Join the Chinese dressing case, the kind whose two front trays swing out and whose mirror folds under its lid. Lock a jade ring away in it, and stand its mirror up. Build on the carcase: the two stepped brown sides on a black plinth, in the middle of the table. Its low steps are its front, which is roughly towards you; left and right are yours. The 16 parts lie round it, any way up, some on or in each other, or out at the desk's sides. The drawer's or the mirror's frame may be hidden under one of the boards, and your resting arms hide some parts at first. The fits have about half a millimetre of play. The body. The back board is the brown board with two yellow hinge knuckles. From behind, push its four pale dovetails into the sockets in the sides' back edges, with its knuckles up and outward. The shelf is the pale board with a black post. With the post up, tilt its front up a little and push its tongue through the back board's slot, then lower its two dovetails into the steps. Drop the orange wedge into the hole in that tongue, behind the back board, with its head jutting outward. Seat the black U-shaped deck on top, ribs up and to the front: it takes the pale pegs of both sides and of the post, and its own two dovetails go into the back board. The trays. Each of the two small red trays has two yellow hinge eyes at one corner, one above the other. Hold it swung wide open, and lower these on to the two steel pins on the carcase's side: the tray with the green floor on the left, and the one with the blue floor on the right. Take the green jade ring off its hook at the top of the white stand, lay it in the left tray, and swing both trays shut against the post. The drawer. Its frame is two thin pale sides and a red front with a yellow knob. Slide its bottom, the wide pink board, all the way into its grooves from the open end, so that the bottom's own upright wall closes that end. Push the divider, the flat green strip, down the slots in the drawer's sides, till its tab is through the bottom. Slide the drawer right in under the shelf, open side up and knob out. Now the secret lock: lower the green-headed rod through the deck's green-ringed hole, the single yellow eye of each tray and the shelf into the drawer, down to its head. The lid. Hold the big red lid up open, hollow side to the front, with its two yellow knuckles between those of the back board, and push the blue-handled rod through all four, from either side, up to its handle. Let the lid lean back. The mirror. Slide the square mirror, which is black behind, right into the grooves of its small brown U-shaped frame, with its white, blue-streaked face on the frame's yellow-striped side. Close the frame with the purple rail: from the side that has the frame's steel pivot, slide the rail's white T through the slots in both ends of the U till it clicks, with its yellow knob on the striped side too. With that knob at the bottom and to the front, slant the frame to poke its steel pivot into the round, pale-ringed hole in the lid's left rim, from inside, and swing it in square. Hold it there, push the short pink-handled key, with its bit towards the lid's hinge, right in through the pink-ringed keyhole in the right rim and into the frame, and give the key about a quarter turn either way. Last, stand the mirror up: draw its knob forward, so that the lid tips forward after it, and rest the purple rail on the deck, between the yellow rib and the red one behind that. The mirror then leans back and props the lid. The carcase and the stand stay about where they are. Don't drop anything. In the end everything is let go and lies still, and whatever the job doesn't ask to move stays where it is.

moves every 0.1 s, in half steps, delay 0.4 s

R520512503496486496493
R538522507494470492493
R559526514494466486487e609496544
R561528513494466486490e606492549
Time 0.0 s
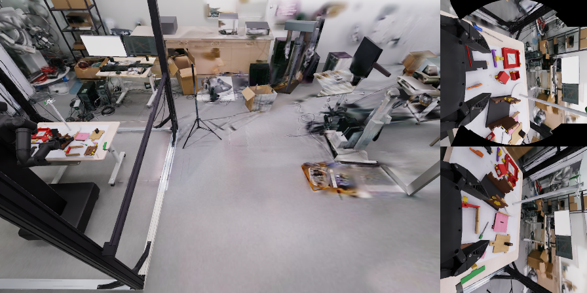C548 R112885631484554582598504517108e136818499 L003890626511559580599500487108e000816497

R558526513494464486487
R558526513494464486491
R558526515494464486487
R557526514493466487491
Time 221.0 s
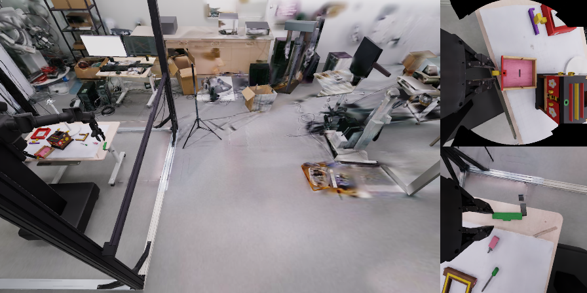C548 R171925655499600500402499479036e171798607 L025920595511593536595500470032e000819564

R510510499
R513510499500502500500
R507508499
R503504497
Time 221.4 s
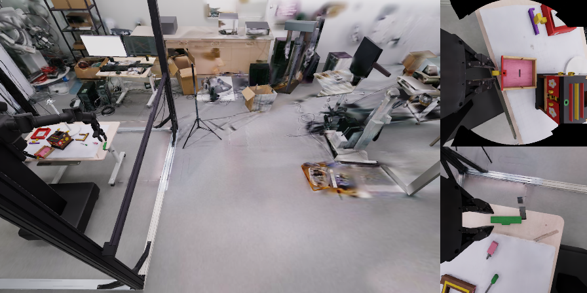C548 R175927656500600500402500481036e170800607 L025920595511593536595500470032e000819564

hold
hold
hold
R496512499
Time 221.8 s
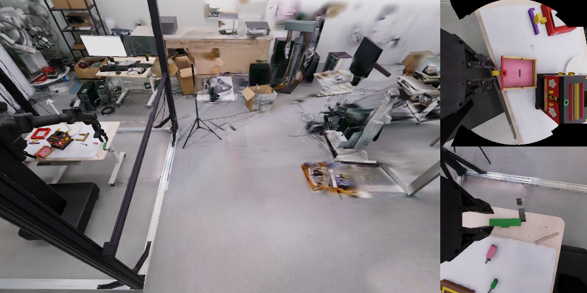C548 R176928655500600500402500482036e169801608 L025920595511593536595500470032e000819564

R496518496
R496520493
R499518493
R497512494499498501500
R499512496
R501514499
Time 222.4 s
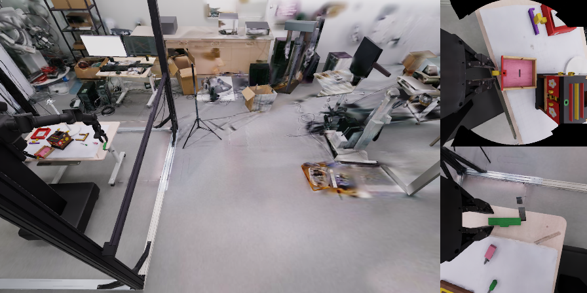C548 R176931655500600500402500482036e168802608 L025920595511593536595500470032e000819564

R500516497
R500510497
R501504499499500499463
R500502500500500500463
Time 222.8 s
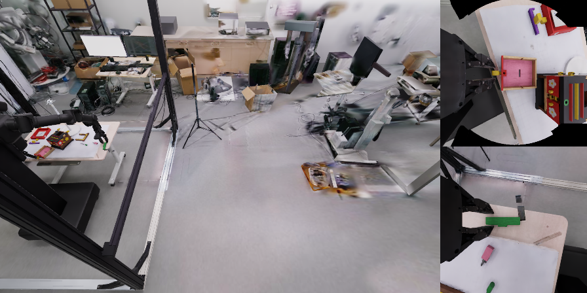C548 R175933655499600500402499481036e167804609 L025920595511593536595500470032e000819564

R499502499500500500473
R499502499500498500476
R499502499500498500476
R497502497500500500476
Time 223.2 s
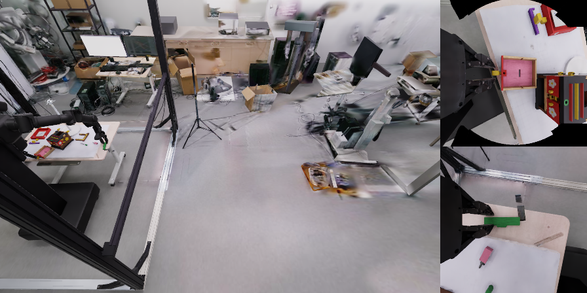C548 R176934655500600499402500481024e166805609 L025920595511593536595500470032e000819564

hold
hold
hold
hold
hold
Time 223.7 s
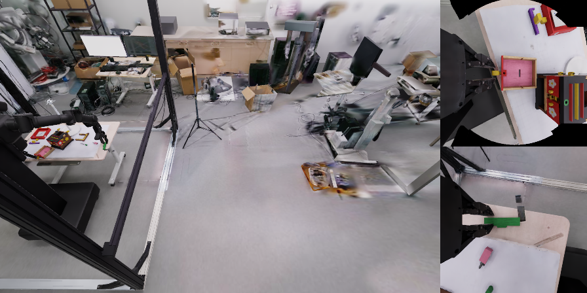C548 R176934655500600500402500481024e166805609 L025920595511593536595500470032e000819564

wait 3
R494472497
R492444497497502500490
R469440503493512499490
R445450507487520499490
R443466506489516500490
R449470506490516499490 L503486508504512501500
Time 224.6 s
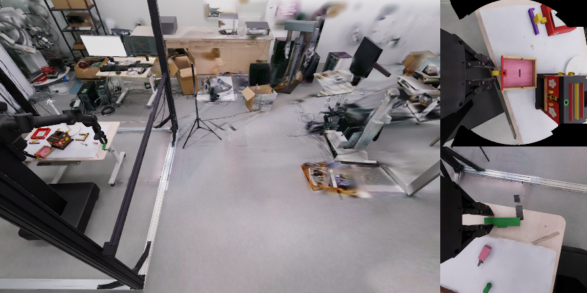C548 R175930652501600497402500482024e167803609 L025920595511593536595500470032e000819564

R445468496486522497490 L506474517506526503500
R442470502487520499490 L503472517506524503500
R443470503487518499490 L503472520506524503500
R441468497484522496490 L507470516506528503500
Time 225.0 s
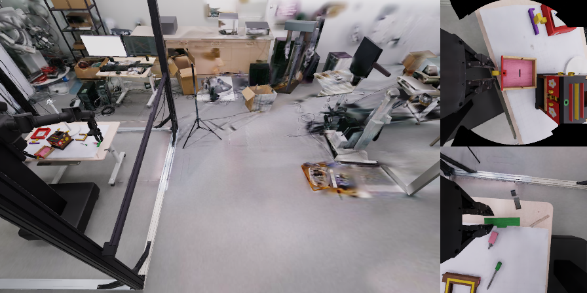C548 R166922651502599488400501495024e166800611 L026919596512592537594501467032e000818565

R445472499487520499490 L504472518506524503500
R448474496487520499490 L504472516506524503500
R443472492483522497490 L504470518507528504500
R446476495486518497490 L504472518506524503500
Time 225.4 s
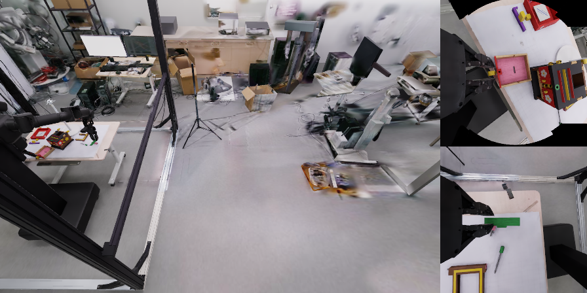C548 R153915650501597477401504511024e162801615 L027913599517591538586505450032e000815568

R450476493486518497490 L504472518506524503500
R443472489483522497490 L504468518507528504500
R448476490486518497490 L504470518506524503500
R448474490486518497490 L504470518506524503500
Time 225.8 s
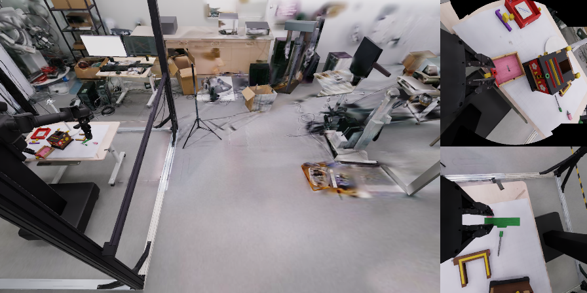C548 R141910649498594467403507525024e158802617 L028908602522590538576508435032e000812571

R441468492483522497490 L503470520507526504500
R448472493486518497490e501504496 L503472520506522503500
R448474493486516497490e501504496 L504472518506524503500
R435470492484522499490 L503468520507528504500
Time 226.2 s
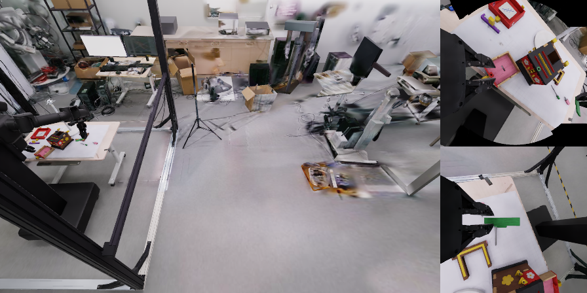C548 R130904647494590457409512539024e158803617 L029902605527589536562513423032e000808573

R443472495487520499490 L504470518506524503500
R442470493487518499490 L504470518506524503496
R439466496484522499490 L503470520507526504500e494486503
R445468496486518500490 L503472517507524504500e494488500
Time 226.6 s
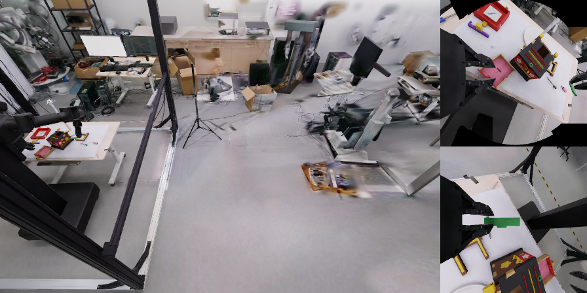C548 R119899645489584447416520550024e158803617 L031896609532588535546517413032e000805576

R443470497487518499490 L503472514506524503500
R438466495484522496490 L504470516506528503500
R443468495487518499490 L501474516506522503500
R443470495487518499490 L501472516506524503500
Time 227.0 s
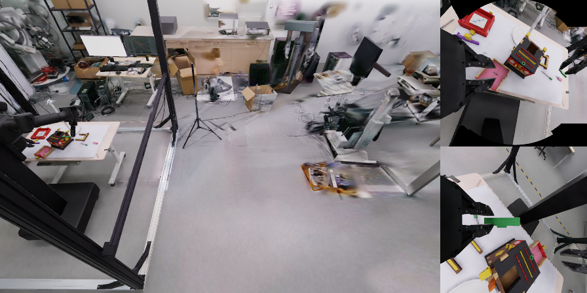C548 R108893643482578441424527560024e157802617 L032890613536587533529523407030e000802577

R438468495483524497490 L503468517506530506500
R449474497487516499490 L501474513506522506500
R449474497487518499490 L503472514506524503500
R438470495480528497490e489488511 L503466517507532504500
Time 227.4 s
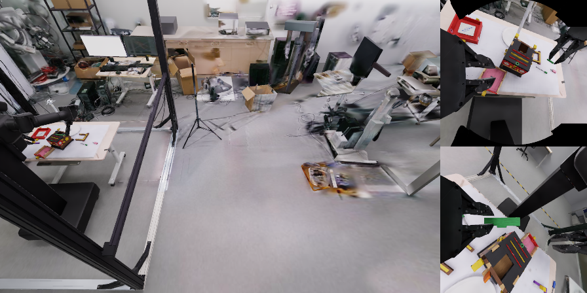C548 R096888641474572436435537567024e156801619 L033884616541587529511527404029e000798578

R458478497489516500490 L499476516506520503500
R465482496489516497490 L503476514504522504500
R452478492482526496490 L503468517506532506500
R441474489479530496490 L503460528510534504500
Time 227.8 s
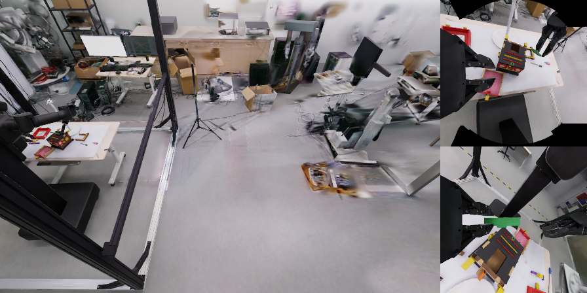C548 R084882640463563432448547572024e154800620 L034877619544587524490532406029e000794578

R439474490479530496490 L500462528509534506500
R442474490477528497490 L502460530509536506495
R442474490477528497490 L502458533510536504495
R443476489479530496490 L506460542510534504495
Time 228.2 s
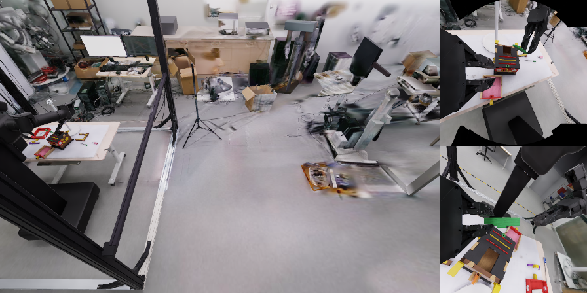C548 R074877638451555432465559573024e153799621 L036870622547587517466535413029e000789578

R450478490483526497490 L510466544509530506500
R466484494487516499490 L513474535507520504500
R477488497492512500490 L513482530506514503500
R477490497493512499490 L511486525504514501500
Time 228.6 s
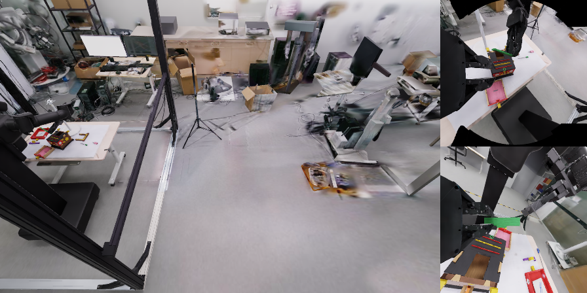C548 R062873635439546436482571568024e152800622 L038862628547588509444538427025e000787581

R480490497493510499490 L511488523504512501500
R486492500494508500490 L507492518501508501500
R489494500496506501490e500512494 L509492514501508501500
R489494500497504500490 L506494514501506501500
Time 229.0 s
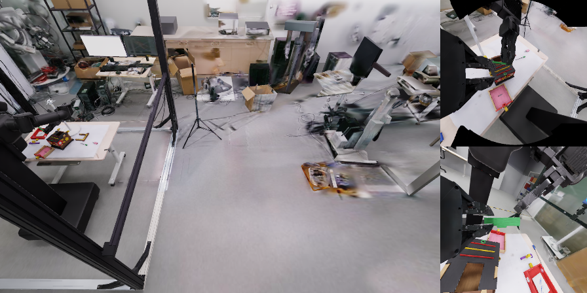C548 R057871634434543439489575565025e152801621 L040858633547588507436540435024e000787586

R489494500497506500490 L507494513501506501500e507510513
R487492499497506500490 L504494513501506501500e509510511
R490494499497504500490 L507496510500506500500
R496496501 L503500506
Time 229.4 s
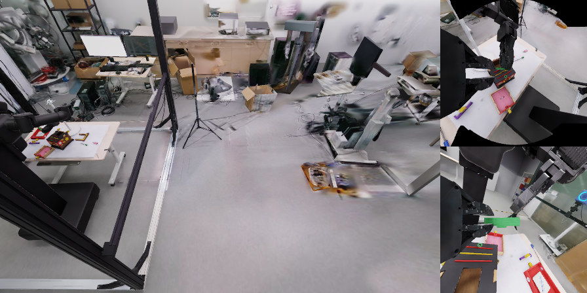C548 R055870634431541441492578562025e152802621 L042856636547588506431540440024e000787590

R497498503
hold
hold
hold
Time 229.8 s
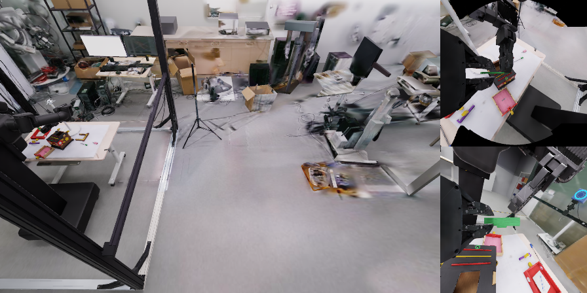C548 R053869633429540441494579561025e152803620 L043855638547588505429541442024e000788592

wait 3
L508514500
L517528500
L517532497499498501500
L514526497
L513520499
L508518500
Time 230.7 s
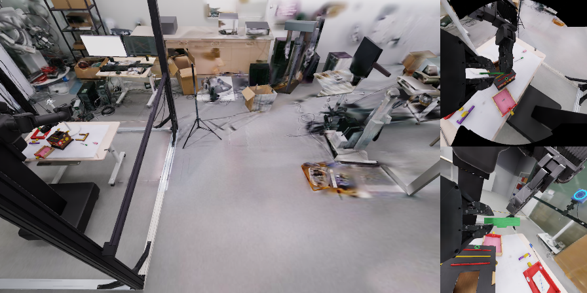C548 R053869634429540442494579561025e152803621 L045858638547588505429541442024e000789593

L503512500
L504512499
L507514501
L507516501
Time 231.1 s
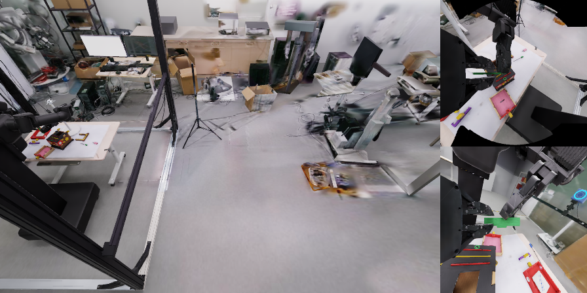C548 R053869634429540442494579561025e152803621 L047862638546589505429540442024e000791596

L504512501
L503506500500500500477
L500502500500500500477
L500502500500498500484
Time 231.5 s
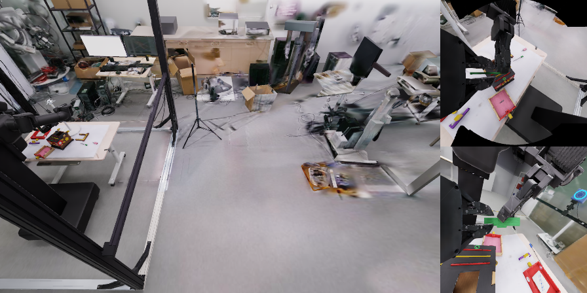C548 R053869634429540442494579561025e152803621 L048864638546589505429540442024e000792597

hold
hold
hold
hold
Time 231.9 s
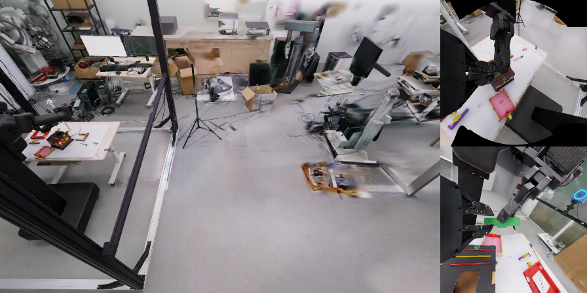C548 R053869634429540442494579561025e152803621 L048865638546589505429540441006e000793597

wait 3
R500500500500500500518
R500500500500500500518
R500500500500500500515
R500500500500500500506
hold
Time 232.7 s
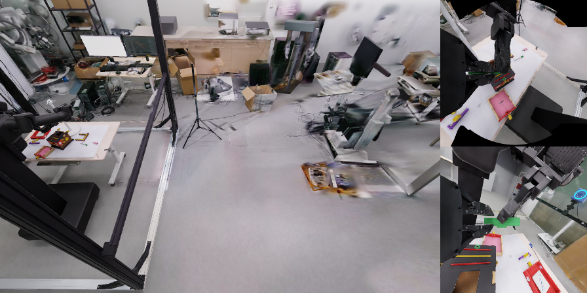C548 R053869634429540442494579561025e152803621 L048865638546589505430540441006e000793597

hold
hold
hold
hold
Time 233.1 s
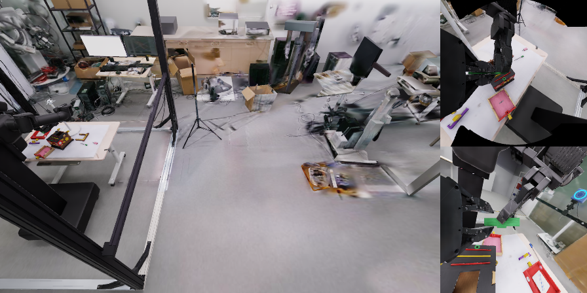C548 R053869634429539441494579561040e153802620 L048865638546589505430540441006e000793597

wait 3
R517498503
R534498506503502500500
R527520484506506500500
R507538456506506500500
R498546436504504501500
R497546435504506501500
R498546436506506500500
R498546436504504501500
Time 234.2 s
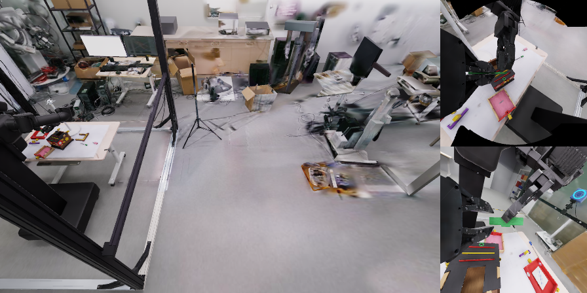C548 R057872631427542445496577564040e157803616 L048865638546589505430540441006e000793597

R500546435504504501500e524532456 L494516494494496497496
R501550434504506499500e524532453 L490532487489492494496
R497544435504506501500 L484542484486490497496
R497548441504506501500 L483552480482488496496
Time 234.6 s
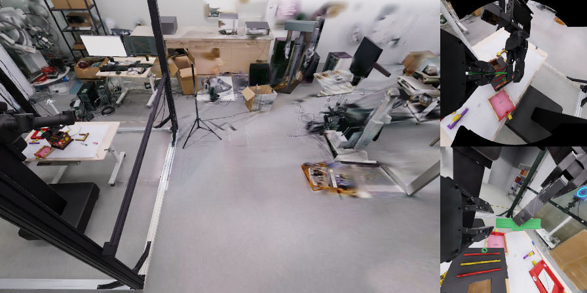C548 R055880620424543451497573568040e163808609 L048865638546589505430540441006e000793597

R498554442506506500500 L483558477479484493496
R500552443504506499500 L480560477477484494496
R501558456504506501500 L480560475477486494496
R501570470507506501500 L479564476477484494496
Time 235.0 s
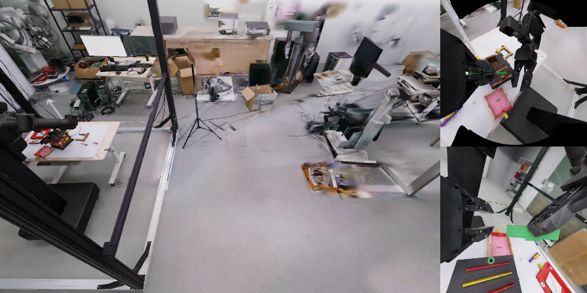C548 R054890609422545456500570572040e167814601 L047872635549587500435537434006e000795595

R503570477504506499500 L480558477480486494496
R500566483504506499500 L480556477480486494496
R503572494508508500500e484538468 L480558477479486496496
R503576494508508500500e480542466 L479560476479486496496e504530484
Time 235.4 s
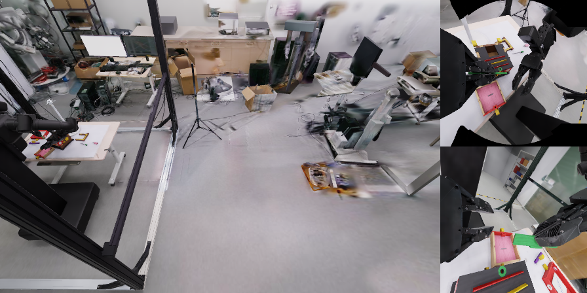C548 R054901602420547463503565576040e168819595 L044884631554584492445529422006e000798592

R501546493501506501500 L483562475477484492496e507534484
R500516494 L483562475477484492496
L483556477480486494496
L491532486489492497496
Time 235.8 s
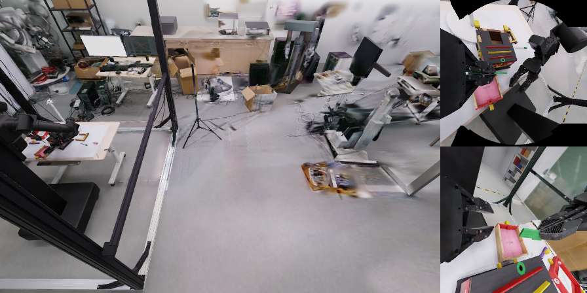C548 R054915601418549470507561579040e165824591 L040895627558580486453519414006e000802590

L494528489490494499496
L496526490489494497496
L491528489490494499496
L494524489493496499496
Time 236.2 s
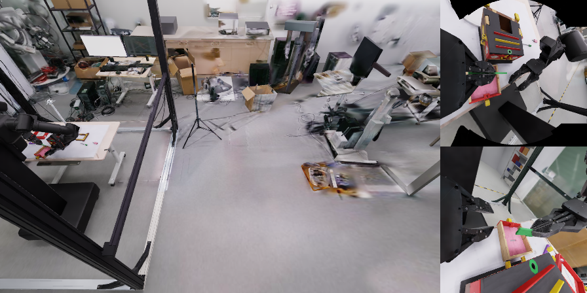C548 R054917600417548470507561579040e164827589 L037904623563575482463509408006e000807588

L499520490494496497496
L497516492494496497496
L496516493493496499496
L497516492493496499496
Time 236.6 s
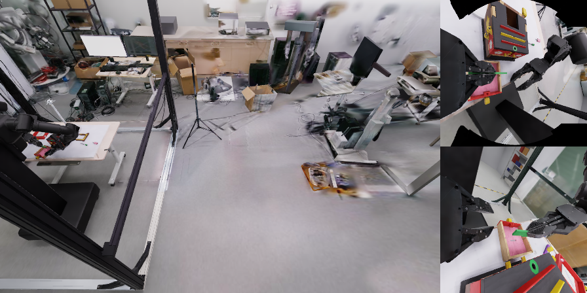C548 R054917600417548470507561579040e164827589 L036909621565573480466505406006e000809588

L499516490493498499496
L499510493
L500504497
hold
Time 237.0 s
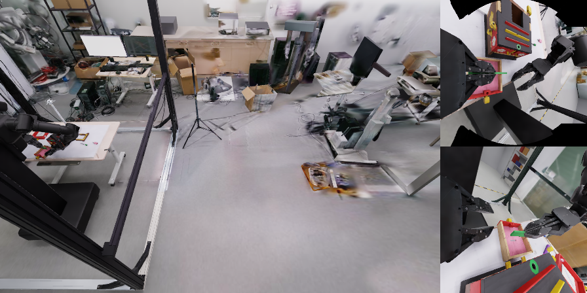C548 R054917600417548470507561579040e164827589 L035912621567571479469502405006e000811588

hold
hold
hold
L500508497
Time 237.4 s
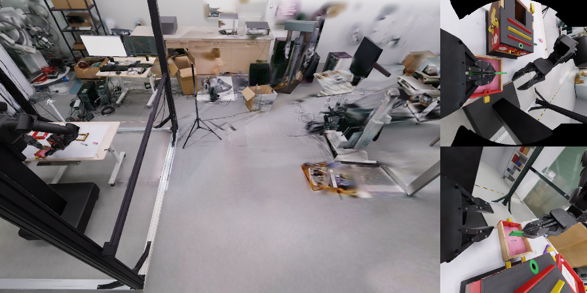C548 R054917600417548470507561579040e164827589 L035913620568570478469500405006e000812588

L500514497
L500514497
L500514500501498499496
L500516500
L499516499
L500508500
hold
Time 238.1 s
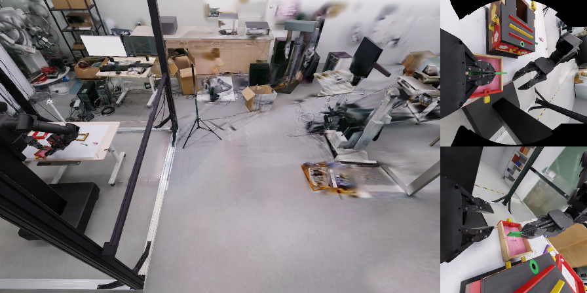C548 R054917600417548470507561579040e164827589 L035915620568570478470500405006e000813589

hold
hold
hold
hold
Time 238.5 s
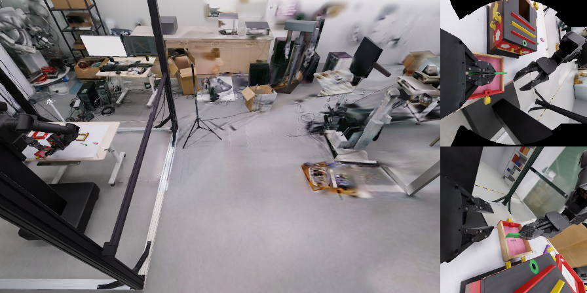C548 R054917600417548470507561579040e164827589 L035917619568570478470500405006e000814589

L500506500
L500510500
L499512499
L500512500
L500508500
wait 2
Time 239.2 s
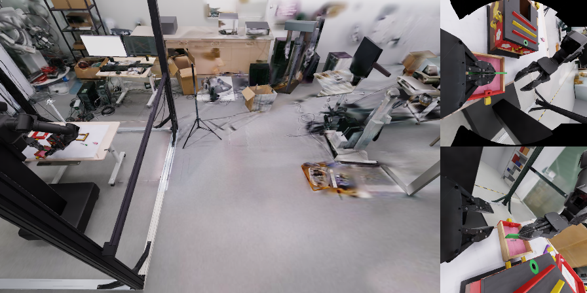C548 R054917600417548470507561579040e164827589 L035919619568570479470500405006e000815589

hold
L500506500
L500512500
L501516499
